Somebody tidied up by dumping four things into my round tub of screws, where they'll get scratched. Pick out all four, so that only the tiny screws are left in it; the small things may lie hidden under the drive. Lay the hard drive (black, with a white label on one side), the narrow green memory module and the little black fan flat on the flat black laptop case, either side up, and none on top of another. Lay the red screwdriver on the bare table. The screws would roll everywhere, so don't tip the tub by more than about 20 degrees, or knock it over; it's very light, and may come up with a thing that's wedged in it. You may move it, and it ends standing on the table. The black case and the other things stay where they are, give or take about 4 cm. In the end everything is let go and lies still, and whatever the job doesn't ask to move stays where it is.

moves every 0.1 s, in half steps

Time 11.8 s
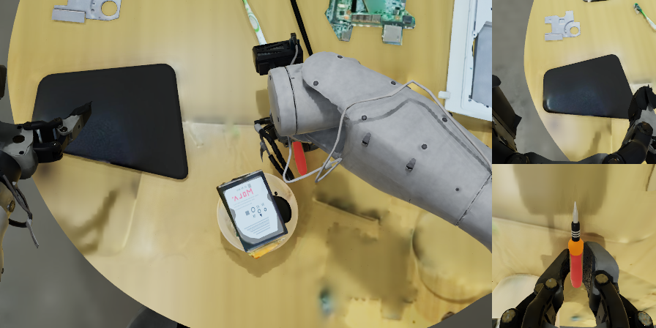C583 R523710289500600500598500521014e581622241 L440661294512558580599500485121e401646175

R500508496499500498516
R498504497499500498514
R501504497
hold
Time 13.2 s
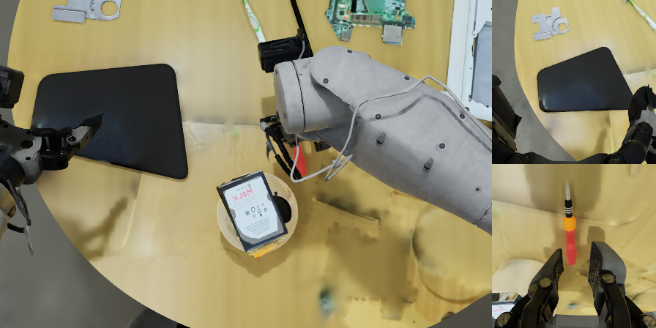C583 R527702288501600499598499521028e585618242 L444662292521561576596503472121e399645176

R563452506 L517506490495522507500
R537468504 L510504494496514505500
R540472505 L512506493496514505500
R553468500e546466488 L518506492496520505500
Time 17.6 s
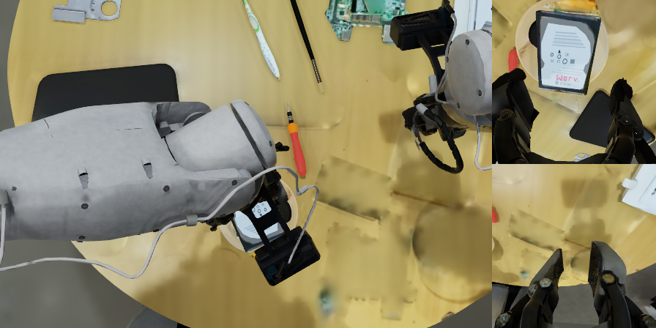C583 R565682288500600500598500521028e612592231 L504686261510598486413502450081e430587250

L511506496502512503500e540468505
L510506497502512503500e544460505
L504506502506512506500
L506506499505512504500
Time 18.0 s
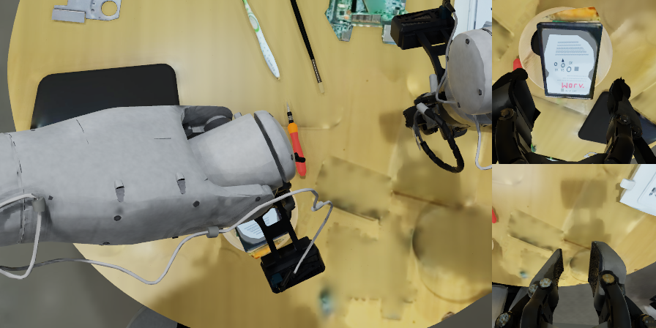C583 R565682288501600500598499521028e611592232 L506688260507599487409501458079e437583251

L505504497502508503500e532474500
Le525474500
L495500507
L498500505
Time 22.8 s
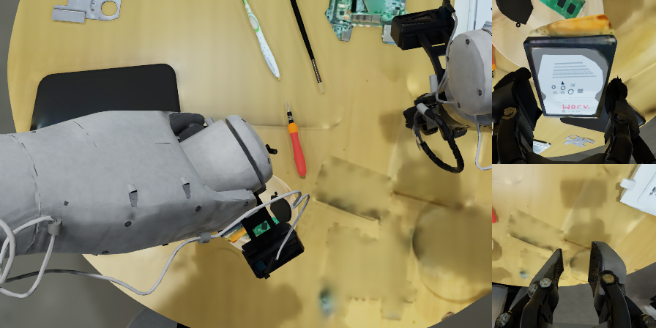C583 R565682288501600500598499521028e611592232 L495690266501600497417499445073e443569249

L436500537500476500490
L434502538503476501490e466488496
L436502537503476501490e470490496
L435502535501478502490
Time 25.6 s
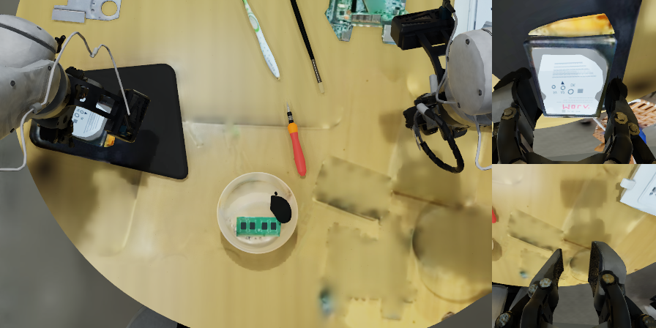C583 R565682288501600500598499521028e611592232 L439708297500600500468500405073e421584248

L499510503500500500516
L499504503500500500516
L501500502500500500514
hold
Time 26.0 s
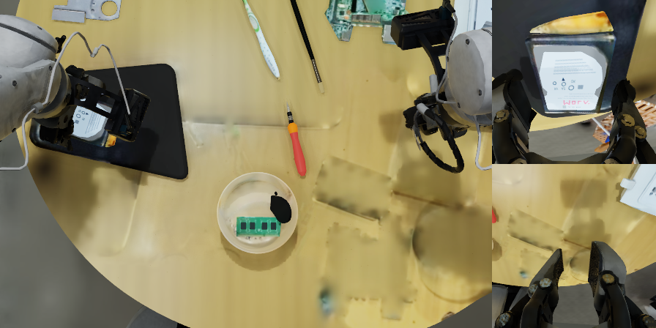C583 R565682288501600500598499521028e611592232 L439708297500600499468500405087e422585248

hold
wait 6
L502474496
L506446494499498498500
L536428482497494495500
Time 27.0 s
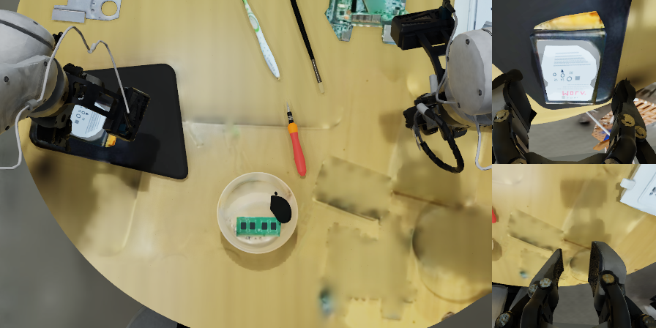C583 R565682288501600500598499521028e611592232 L440702296501600498469499405087e421580248

L565428465497490490500
L576452459497494490500
L566474462498496492500
L565484461497496495500
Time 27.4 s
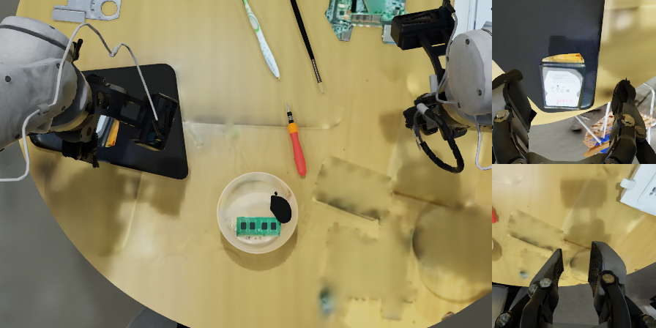C583 R565682288501600500598499521028e611592232 L453694288507600496475498403087e420572246

L543488475
L544490477500498496500
L554490469499494494500
L567488460497496495500
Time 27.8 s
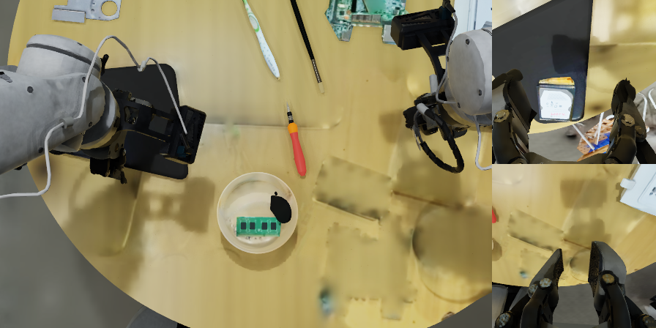C583 R565682288501600500598499521028e611592232 L464692282510599495478497402087e422570246

L545490474e500500500
L545492474500498496500e496504500
L555494467498494492500
L566492458496496493500
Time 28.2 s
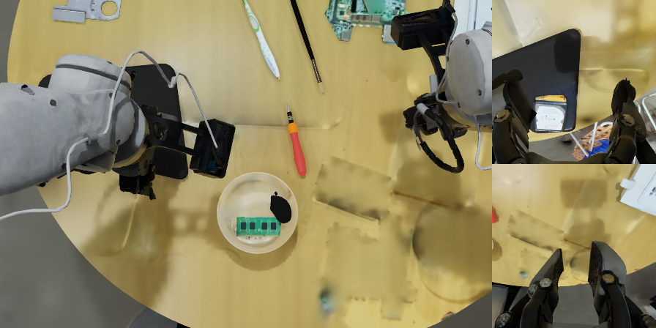C583 R565682288501600500598499521028e611592232 L474691276513599495481497402087e424570247

L544494473
L544496473498498497490
L553496468499494494490
L567498460498496492493e507514505
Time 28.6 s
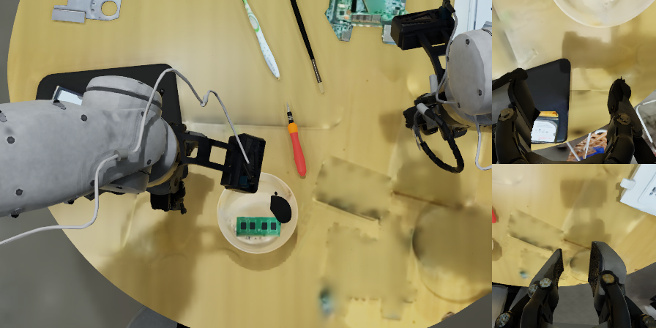C583 R565682288501600500598499521028e611592232 L484690271517598494484497401079e427570247

L543500471e502514503
L545502470497496495485
L555504467498494492485
L561504458498496492490
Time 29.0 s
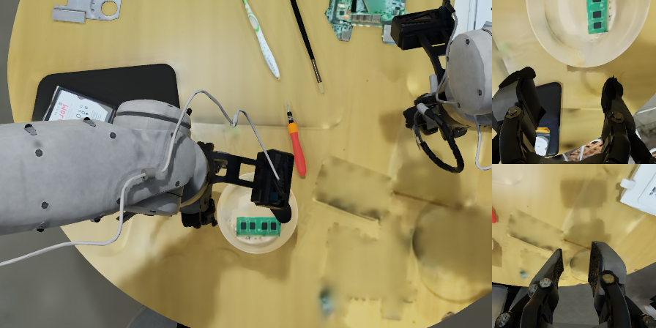C583 R565682288501600500598499521028e611592232 L494690265522597494488496401064e429573248

L544504468497496495500
L536502475498498497483
L534504479498498497483
L533502477498498497489e505518504
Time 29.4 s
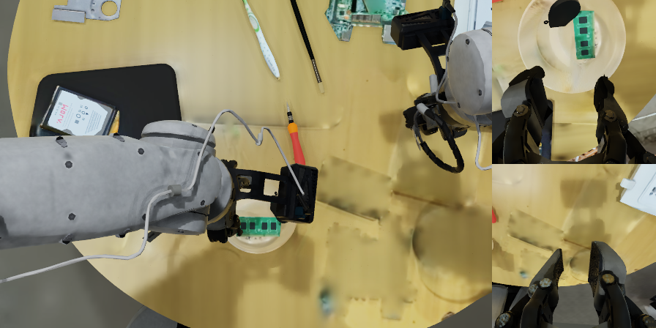C583 R565682288501600500598499521028e611592232 L502691260524597493490495401048e432575249

L525502483e501518502
L522502485498498497500
L516502488
L516500491
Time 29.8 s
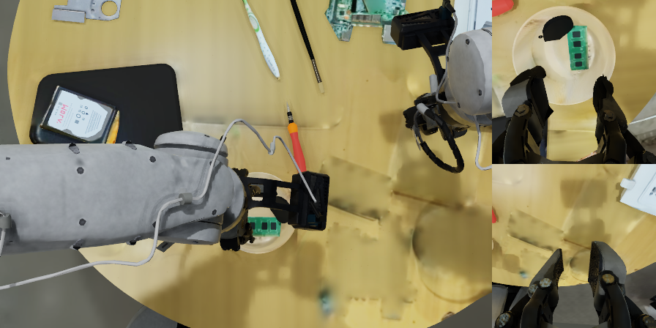C583 R565682288501600500598499521028e611592232 L505692258526596492491494401047e432578250

L514500492501498497500
L512500493
L510502490
L511500491
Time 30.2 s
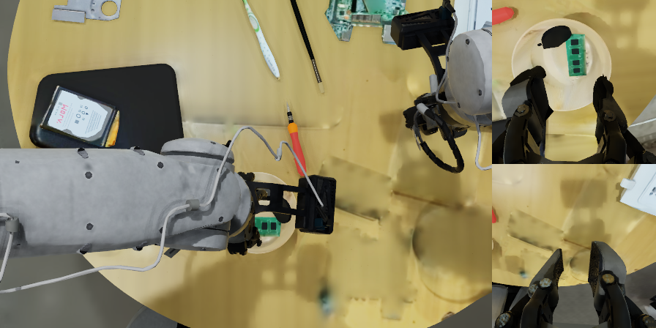C583 R565682288501600500598499521028e611592232 L508692256527596493492495400047e433578250

L508500493
L503500498
hold
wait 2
L499504503502504515504
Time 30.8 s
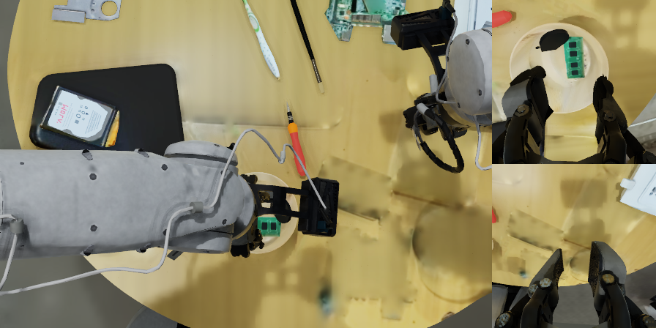C583 R565682288501600500598499521028e611592232 L508692256525597493492495401047e436579250

L499510503503510530500
L507516505504516535508
L505522509504516535506
L503540505503508521500
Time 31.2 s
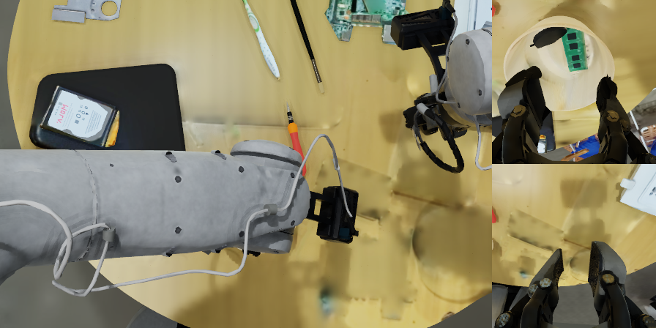C583 R565682288501600500598499521028e611592232 L508696256502600493484494402055e450580250

L501550502502502508500
L496548500e501546502
L497528499e492534502
L501522497
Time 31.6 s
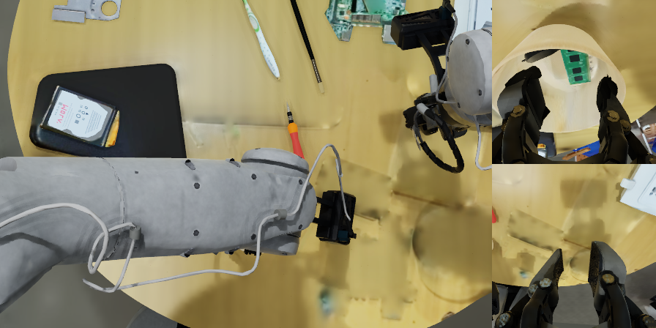C583 R565682288501600500598499521028e611592232 L508704256499600494483494402055e452588250

L501522502
L498524501
L497520499
L497516499
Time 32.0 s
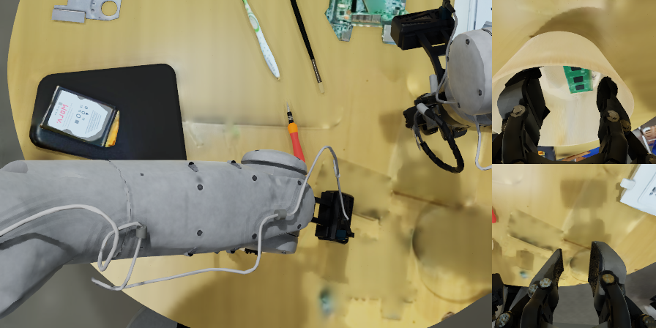C583 R565682288501600500598499521028e611592232 L508708256499600494484494402055e453591250

L498516501
L498516501e493520499
L497514499e491522500
L499512498
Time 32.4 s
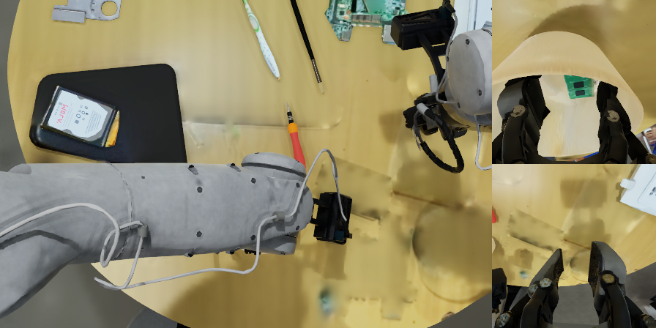C583 R565682288501600500598499521028e611592232 L508710256499600494483494402055e452594249

L500506500499500498460
L498502501500500500460
L497502495500500500460
L498502497500500500474
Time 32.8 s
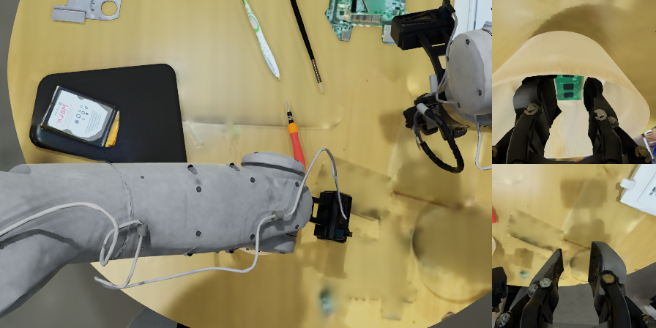C583 R565682288501600500598499521028e611592232 L509711257500600494484494402027e452594249

L496502498500502500474
L496502498498502501474
hold
hold
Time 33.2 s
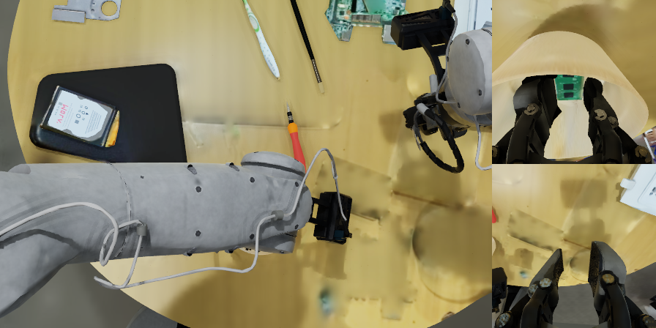C583 R565682288501600500598499521028e611592232 L508711256500600494483494402027e452594250

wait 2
L491498500
L485492502
L481458504
L488422507
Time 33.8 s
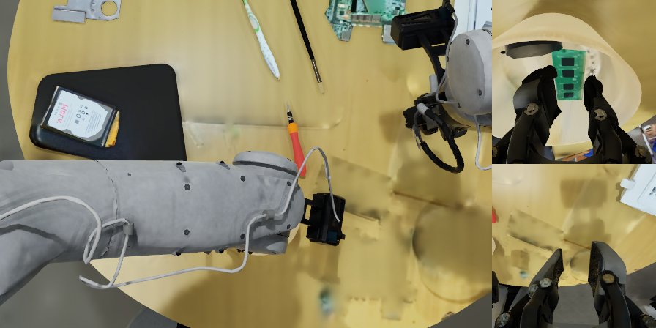C583 R565682288501600500598499521028e611592232 L505706256498600493483493402026e449591250

L499402510
L502398508e458446503
L504436507e470472501
L508474502
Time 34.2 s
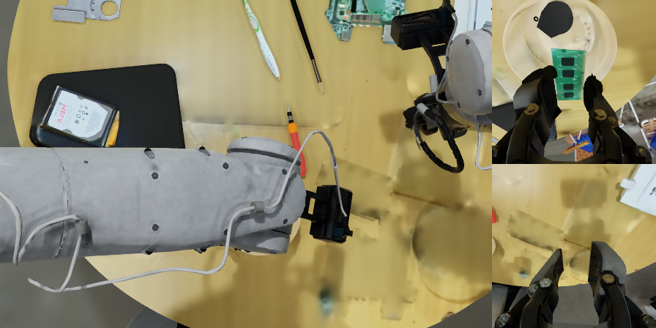C583 R565682288501600500598499521028e611592232 L505692257499600494483494402026e443582251

L504494500
L504496502
L504496502
L504496502
L504496502
